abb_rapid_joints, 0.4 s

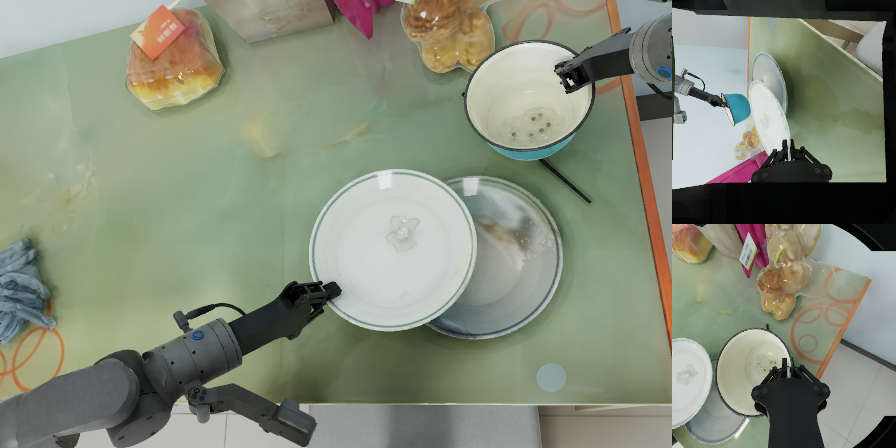R joints 14 31 2 -81 -10 46 63, 504 -307 112, 47 43 -77, 55 -83 -13, 3. L joints -17 51 81 -119 56 22 -16, 271 -14 75, 48 -66 -58, -35 46 -82, 3. Camera 125 -220 695, 34 29 -90, 0 -95 -31
T_ROB_R: MoveAbsJ [14.1,30.6,1.6,-81.2,-10.4,46.5,63.2], vmax, fine, tool0;
T_ROB_R: g_MoveTo 2.8;
T_ROB_L: MoveAbsJ [-17.4,51.3,81.0,-119.2,55.9,21.7,-16.0], vmax, fine, tool0;
T_ROB_L: g_MoveTo 3.0;

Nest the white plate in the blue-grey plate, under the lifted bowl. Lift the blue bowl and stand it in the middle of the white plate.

T_ROB_R: MoveAbsJ [22.5,33.2,-3.4,-71.2,-6.7,43.2,62.4], vmax, fine, tool0;
T_ROB_R: g_MoveTo 0.0;
T_ROB_L: MoveAbsJ [-25.6,39.3,81.9,-110.5,55.8,9.5,-20.9], vmax, fine, tool0;
T_ROB_L: g_MoveTo 0.0;
